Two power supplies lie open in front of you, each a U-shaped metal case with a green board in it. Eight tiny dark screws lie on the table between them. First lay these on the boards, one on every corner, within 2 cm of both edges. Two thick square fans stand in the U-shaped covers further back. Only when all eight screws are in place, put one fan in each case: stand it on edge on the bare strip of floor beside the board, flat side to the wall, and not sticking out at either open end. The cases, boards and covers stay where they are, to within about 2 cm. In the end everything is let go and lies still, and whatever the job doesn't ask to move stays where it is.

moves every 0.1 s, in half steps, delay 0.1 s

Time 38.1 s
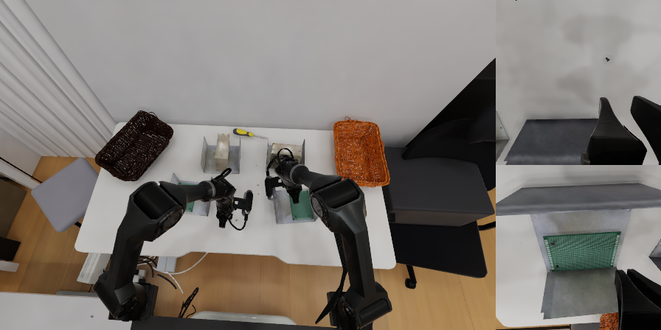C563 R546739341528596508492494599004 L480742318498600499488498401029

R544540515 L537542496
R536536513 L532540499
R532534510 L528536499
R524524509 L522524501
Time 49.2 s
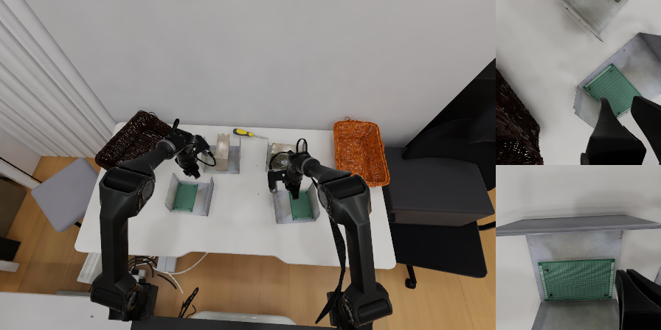C563 R539744344500600500493500600003 L442726356490600501565507424029

R515534498 L511470503500476488500
R514532496 L511470503501478490500
R514532496 L512470504501478490500
R513528494 L512474504500484493500
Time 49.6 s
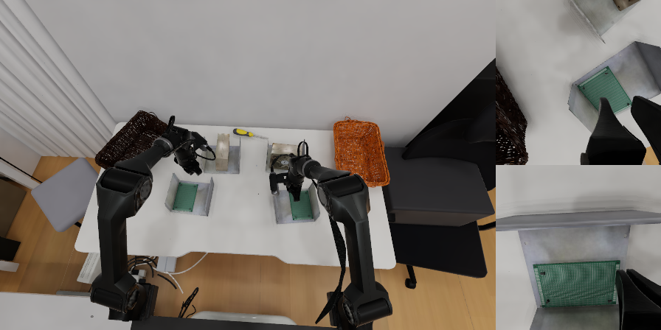C563 R541748343500600500493500600003 L443724356494600500574504433029

R511526495 L511472503500484493500
R510526496 L510470501500484493500
R510528496 L508468502502482492500
R511528495 L509466504502482492500
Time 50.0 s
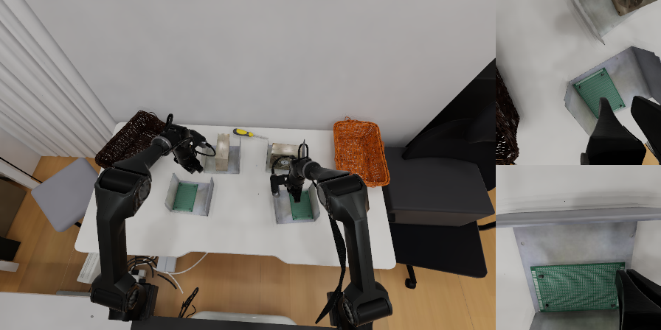C563 R541751343500600500493500600003 L444722356497600500579502439029

R510522496 L509472504500486493500
R508516497 L508478502500492496500
R508512497 L506482501
R505510497 L506484501
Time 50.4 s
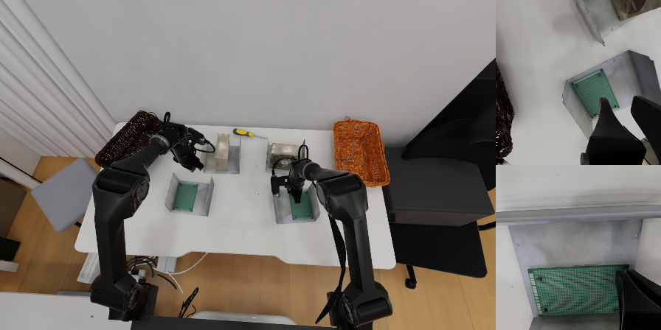C563 R542753343500600500493500600003 L444721357498600500582501443029

R505508497 L506484501
R503504501 L506484501
L504486502
L504490502
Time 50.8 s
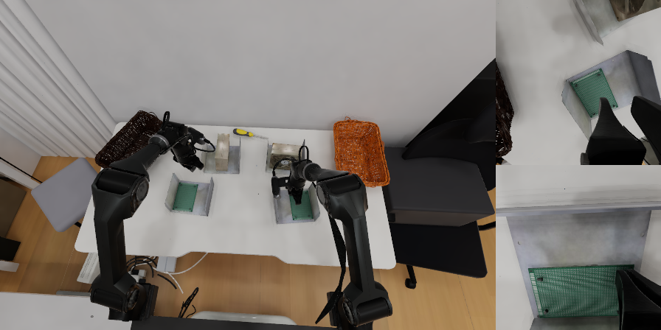C563 R543754342500600499493501600003 L445719357499600500583501444029

L503496501
hold
hold
hold
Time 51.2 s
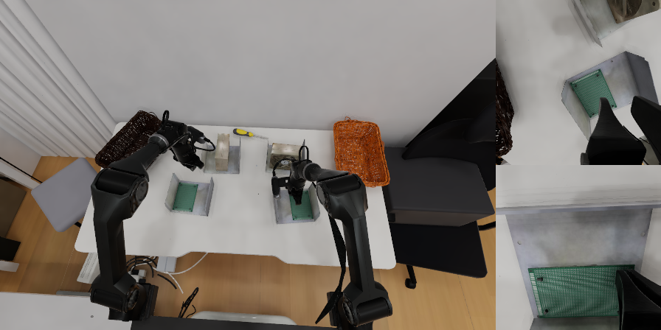C563 R543754342500600499493501600003 L445719357499600500583501444029

hold
hold
hold
R500500500500500500540 L510500508502498499540
R499500498500500500540 L521500515503496498540
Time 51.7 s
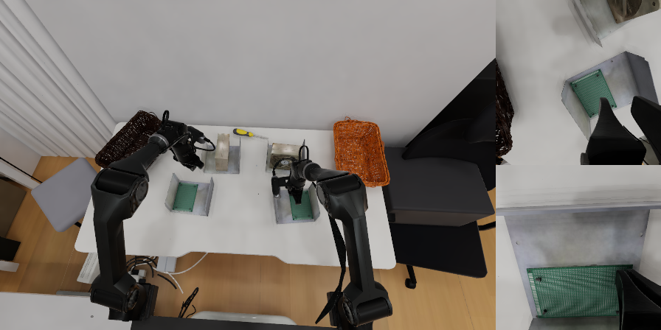C563 R543754343500600500493500600014 L445718357499600500583501444045

R499478498500500500540 L530502526506490499540
R501456497499500498540 L539508528507486500526
R501432502499500498540 L546512528507480500512
R499416503499500498526 L545512531510478501500
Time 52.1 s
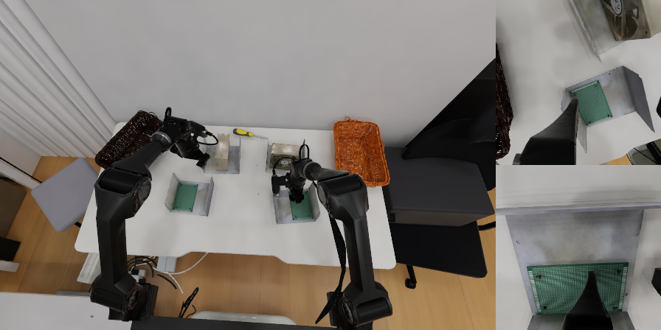C563 R542749344500600501493499600080 L450717363501600506588502452089

R499412506498500501509 L542512533512476500500
R499410510 L540512534513476502500
R497410518502504503500 L540512534514476500500
R497412525503506505500 L544512536516476499500
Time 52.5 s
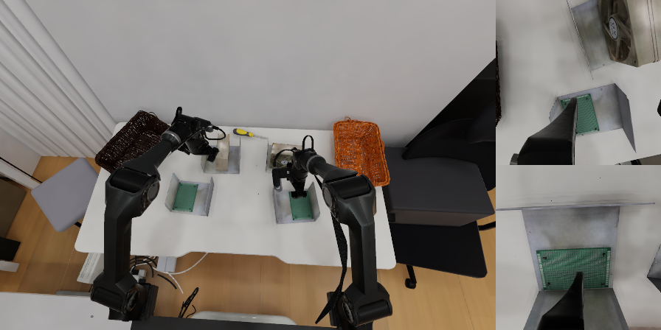C563 R542736346499600500493499600088 L456717368500599511594504466089

R495416534505508508500 L542512537516478499500
R493420542506510510500 L541512536514478500500
R491428550506512513500 L535512530513482502500
R490436556506512513500 L529514524510484501500
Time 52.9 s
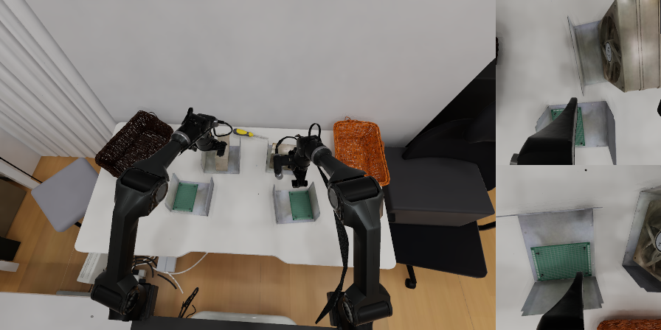C563 R541725354494600505499495600088 L462717373498598519598506480089

R490450563506512513500 L524514520508488502500
R490466563506512513500 L524514520508490502500
R490484551502510511500 L526514519508490502500
R491492543501508509500 L525514517506490501500
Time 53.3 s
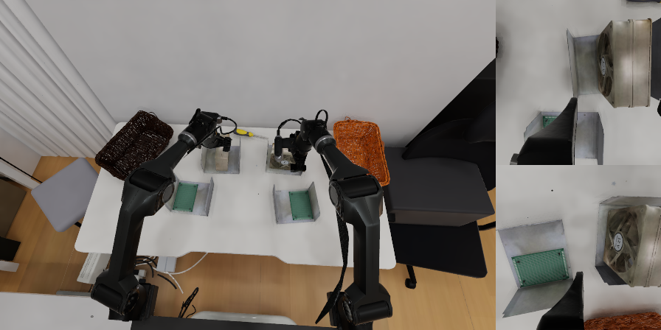C563 R539717366488599511505489599088 L466717377497597524599506489089

R492498536499508506500 L526514515504492502500
R492500533499508506500 L523514514504494502500
R496500519498506504500 L517514508
R496500517498504504500 L514516508502498503500
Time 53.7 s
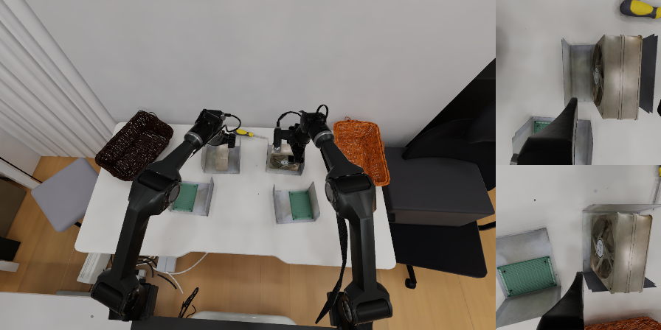C563 R538718372485598513508488599088 L469718380496596527600505494089

R496500517 L513516506
R497502518499504503500 L513514506500498504500
R497502511 L512514504
R499502510 L511514503
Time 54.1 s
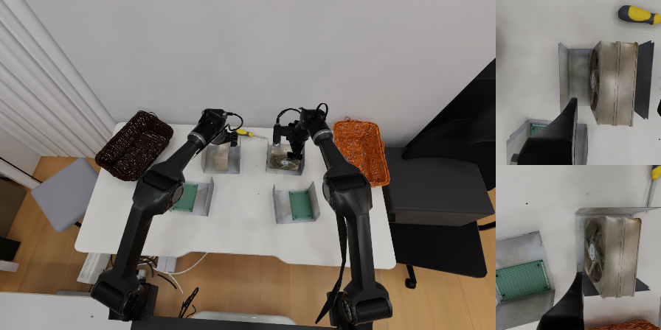C563 R538718376484598514509488599088 L471718382496596527600506496089

R497502511 L511514503
R497502511 L511516503
R499504510 L513516502
R499502503 L509514499
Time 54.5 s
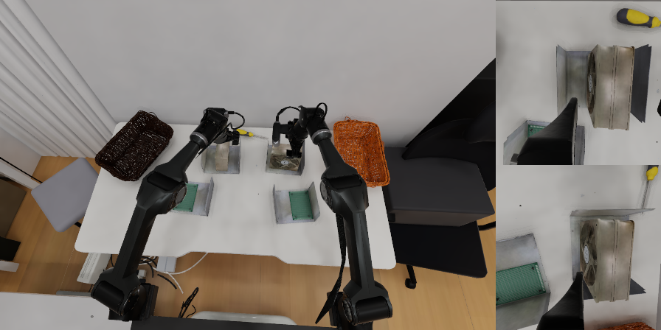C563 R537719379484598514509487599088 L472718383495596528600506497089

L507514496
R501498497 L505512497
R501498497 L505512497
R501498497 L505512497
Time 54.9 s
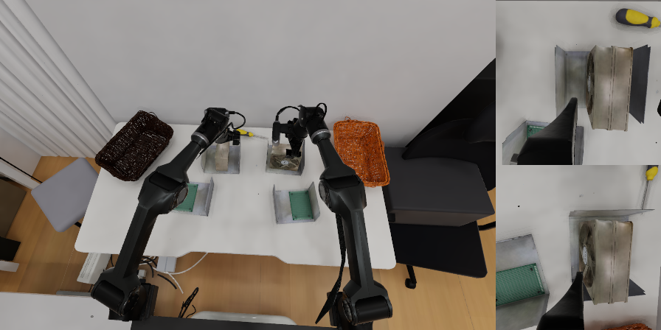C563 R537719379484598513509488599088 L473719383495596527600506497089

R501498497 L503512498
L502508499
hold
hold
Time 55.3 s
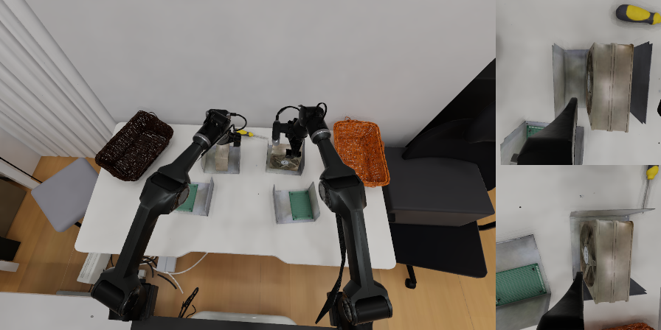C563 R537719379484598513510489599088 L473720383494596527600507496089

hold
R498514501 L497510507
R498528504 L494522513
R496540505 L494534513
R496542505 L491540512
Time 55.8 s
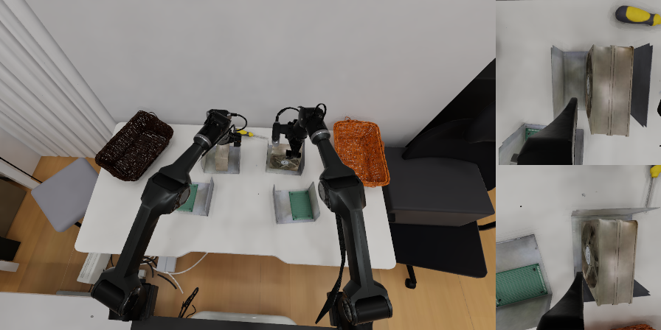C563 R537723378484598510510491599088 L473723384494596527600508495089

R495528508 L489528509
R494522509 L490522511
R491520508 L492518514505498497500
R490522506504500500500 L494520513
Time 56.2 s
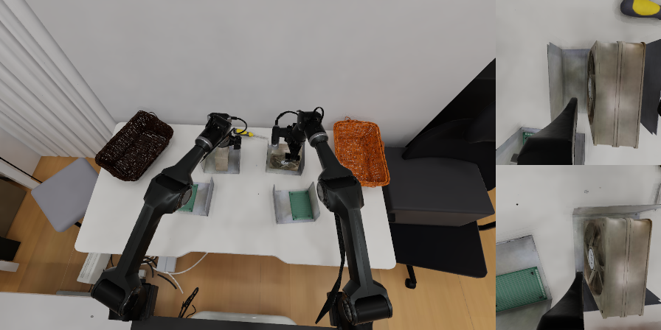C563 R537727378484598511511491599088 L473727384494596527600508495089

R490520506 L493520511
R492518505 L491520508
R493520504 L491520508
R493522504 L489522509
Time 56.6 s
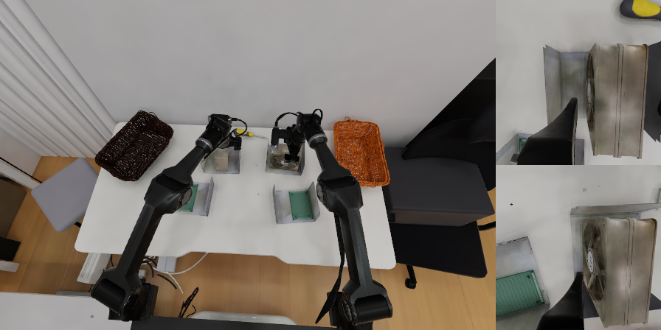C563 R537729379484598512512490599088 L473730384494596528600507494089

R492520503 L489520509
R493512504 L492510510
R492504505 L493502511
R492502505 L493498511
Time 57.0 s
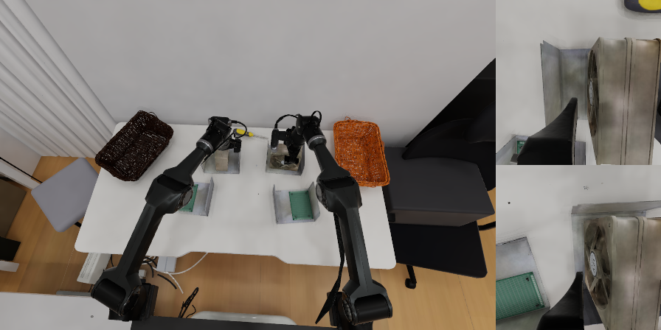C563 R537732378484598511512491599088 L473733384494596527600508494089

R493502504 L493498511
R493502504 L492498510
R493502504 L495498508
R496502500 L498500504
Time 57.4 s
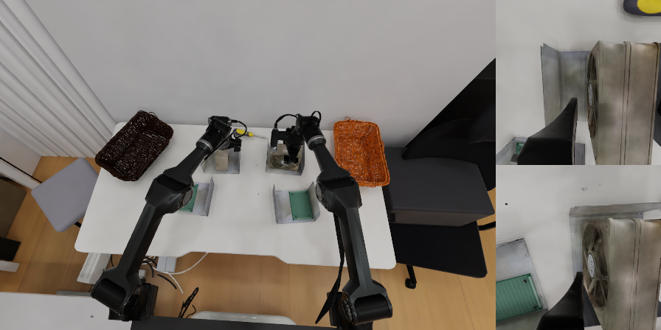C563 R537732379484598512512489599088 L473732385494596528600507495089

hold
hold
hold
hold
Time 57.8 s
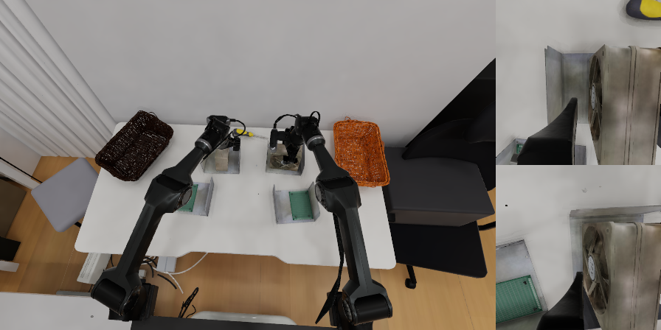C563 R536732379484598512511489599088 L472732386495596528600507496089

hold
R500500500500500500460 L502500499498502501460
R500500500500500500460 L502500499498502501460
R500500500500500500460 L499500498498502501460
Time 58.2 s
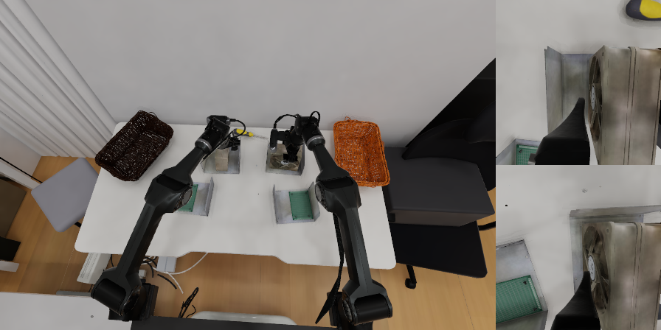C563 R536732379484598512511489599055 L472732386495596529600507496055

R500500500500500500460 L500502496498500501460
R500500500500500500460 L500502496498500501460
R500500500500500500460 L500502496498500501460
R500500500500500500460 L500502496498502501460
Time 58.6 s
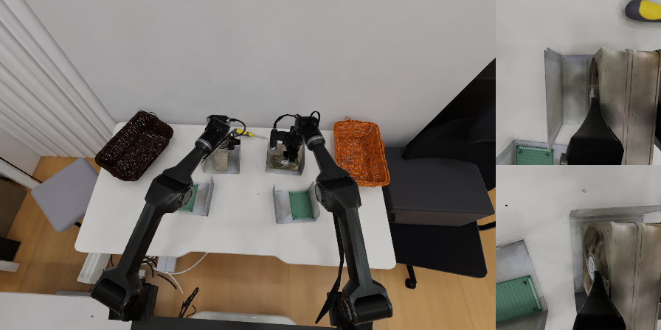C563 R536732379484598512511489599052 L472732386495596529600507496047

L500502496
L498502497
L498502497
hold
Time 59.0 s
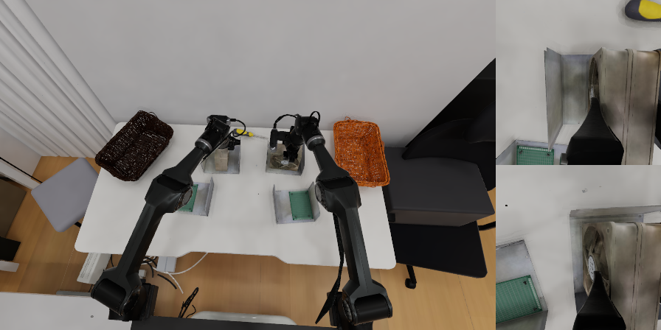C563 R536732379484598512511489599052 L472732386495596529600507495047

hold
hold
R501478494 L500484496
R504454491498502501490 L497468492
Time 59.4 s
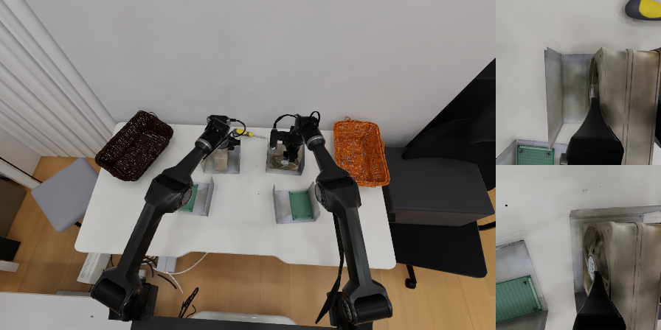C563 R536732379484598512511489599052 L472732385494596528600507495047

R502430485 L498446489
R498406485 L501426494
R498392485 L503410498505500497490
R497390483 L504402500508502495490
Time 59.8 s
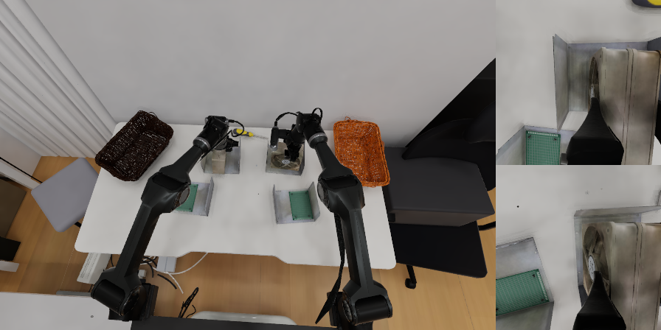C563 R536723377484598512512490599052 L470727382492597524599509495047

R496398474 L503404493508502495490
R496404467500504500490 L501410490507502496490
R498420459500520500490 L498416485507502496490
R499434453501536502490 L493420481507504496490
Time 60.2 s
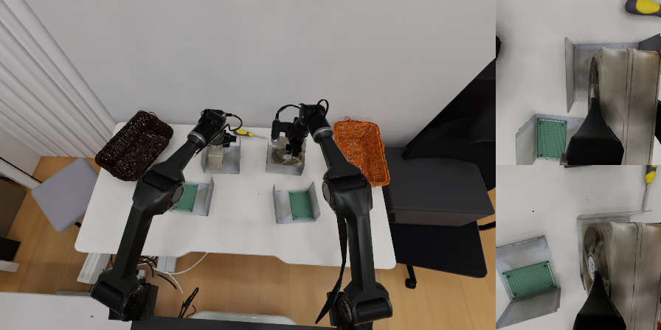C563 R536709372485598511515491598052 L468715379492597524599509495047

R499454453501546502490 L488426472508504495490
R500468462506550501490 L486432471510504494490
R499478468507550503490 L484440470510504494490
R500484469507550503490 L481446469510504494490
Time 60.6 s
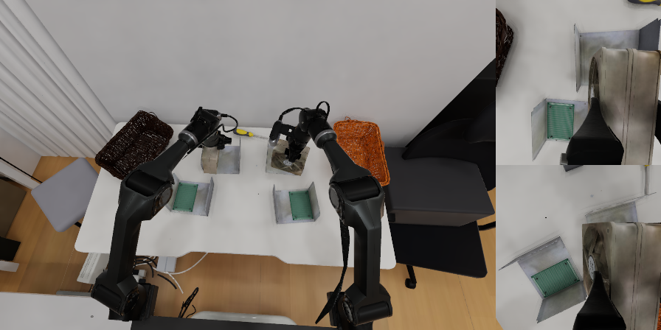C563 R536706363489599513540492591052 L464708370492597523599510493047

R499488472507550503490 L477454467510504494490
R500490474506550501490 L476458465512504493490
R500492474506550501490 L476466465513504494490
R500494474506550501490 L476472465513502494490
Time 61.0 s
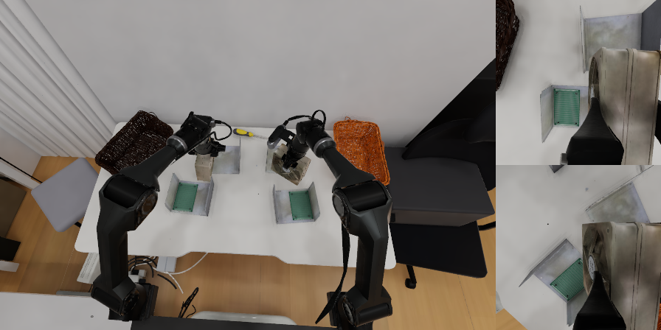C563 R536708356494599515563492577052 L459704360493597523599509490047

R500496477507550503490 L477482467513502494490
R500496477507550503490 L475490468511502495490
R500498477507550503490 L479502470510502494490
R500500477506550501490 L481510474510500494490
